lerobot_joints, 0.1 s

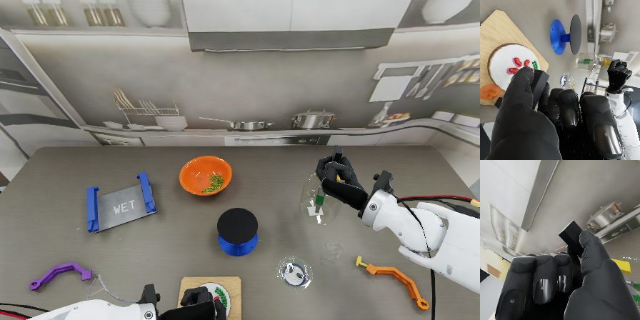R joints -28 -28 -8 -83 -152 30 5, 583 -256 240, 97 -24 3, -24 -97 2, 13, tips -15 -136 174, -16 -166 172, -13 -137 112, 1 -131 102, 13 -132 90. L joints 78 -33 -27 -117 137 -9 12, 301 50 72, 55 -1 -84, 1 -100 2, 32, tips -1 130 183, -4 177 182, 2 139 117, 13 138 106, 27 128 86. Camera 118 -33 696, 71 2 -70, 2 -100 -1
{"right_j1.pos": -27.9, "right_j2.pos": -28.4, "right_j3.pos": -7.5, "right_j4.pos": -82.6, "right_j5.pos": -152.0, "right_j6.pos": 29.7, "right_j7.pos": 4.5, "right_grip.pos": 14, "right_thumb_x.pos": -15.1, "right_thumb_y.pos": -135.9, "right_thumb_z.pos": 173.9, "right_index_x.pos": -16.4, "right_index_y.pos": -166.4, "right_index_z.pos": 171.6, "right_middle_x.pos": -13.0, "right_middle_y.pos": -136.7, "right_middle_z.pos": 112.2, "right_ring_x.pos": 1.4, "right_ring_y.pos": -130.9, "right_ring_z.pos": 102.3, "right_little_x.pos": 12.8, "right_little_y.pos": -132.0, "right_little_z.pos": 90.2, "left_j1.pos": 78.3, "left_j2.pos": -33.0, "left_j3.pos": -27.2, "left_j4.pos": -116.5, "left_j5.pos": 136.9, "left_j6.pos": -9.3, "left_j7.pos": 11.6, "left_grip.pos": 34, "left_thumb_x.pos": -1.4, "left_thumb_y.pos": 130.4, "left_thumb_z.pos": 183.3, "left_index_x.pos": -3.9, "left_index_y.pos": 177.1, "left_index_z.pos": 182.1, "left_middle_x.pos": 2.1, "left_middle_y.pos": 139.2, "left_middle_z.pos": 117.1, "left_ring_x.pos": 13.1, "left_ring_y.pos": 137.9, "left_ring_z.pos": 106.5, "left_little_x.pos": 26.8, "left_little_y.pos": 128.3, "left_little_z.pos": 86.4}

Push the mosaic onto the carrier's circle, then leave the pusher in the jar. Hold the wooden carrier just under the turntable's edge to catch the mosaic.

{"right_j1.pos": -28.0, "right_j2.pos": -28.6, "right_j3.pos": -7.8, "right_j4.pos": -82.2, "right_j5.pos": -152.2, "right_j6.pos": 29.9, "right_j7.pos": 4.6, "right_grip.pos": 5, "right_thumb_x.pos": -15.6, "right_thumb_y.pos": -136.1, "right_thumb_z.pos": 174.0, "right_index_x.pos": -16.7, "right_index_y.pos": -167.0, "right_index_z.pos": 172.0, "right_middle_x.pos": -13.1, "right_middle_y.pos": -136.7, "right_middle_z.pos": 112.2, "right_ring_x.pos": 1.5, "right_ring_y.pos": -130.9, "right_ring_z.pos": 102.4, "right_little_x.pos": 12.8, "right_little_y.pos": -132.0, "right_little_z.pos": 90.2, "left_j1.pos": 78.3, "left_j2.pos": -33.0, "left_j3.pos": -27.2, "left_j4.pos": -116.5, "left_j5.pos": 136.9, "left_j6.pos": -9.4, "left_j7.pos": 11.6, "left_grip.pos": 37, "left_thumb_x.pos": -1.0, "left_thumb_y.pos": 130.6, "left_thumb_z.pos": 183.2, "left_index_x.pos": -3.6, "left_index_y.pos": 176.6, "left_index_z.pos": 181.9, "left_middle_x.pos": 2.1, "left_middle_y.pos": 139.2, "left_middle_z.pos": 117.1, "left_ring_x.pos": 13.1, "left_ring_y.pos": 137.9, "left_ring_z.pos": 106.5, "left_little_x.pos": 26.8, "left_little_y.pos": 128.3, "left_little_z.pos": 86.4}
